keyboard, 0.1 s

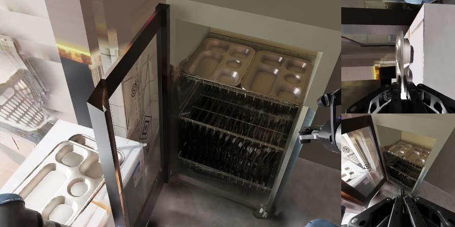R 338 610 576, -12 67 73, 98 -3 20, 0. L -438 983 547, 43 8 90, -3 100 -7, 9. Camera 1179, 0 69 72, 100 0 0

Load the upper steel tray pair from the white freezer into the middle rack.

R> x1 L> x9
